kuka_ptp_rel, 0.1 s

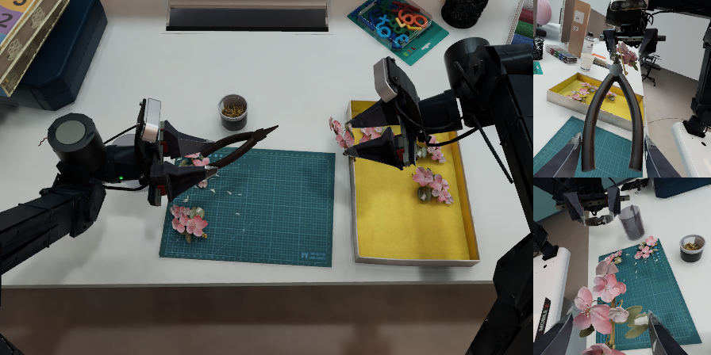R joints 1 109 103 -83 -63 -69, 363 -146 223, -3 89 -45, 93 -14 -34, 59. L joints -11 99 47 50 74 -14, 343 68 194, 10 -100 0, -95 -9 31, 49. Camera -3 -5 851, 43 -2 -90, -1 -100 2

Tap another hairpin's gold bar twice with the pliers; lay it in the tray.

R: PTP_REL {A1 -1.18, A2 0.49, A3 0.19, A4 0.26, A5 2.38, A6 0.28}
R: GRIP(46.3)
L: PTP_REL {A1 1.16, A2 -0.26, A3 -0.35, A4 0.02, A5 0.18, A6 0.01}
L: GRIP(29.6)
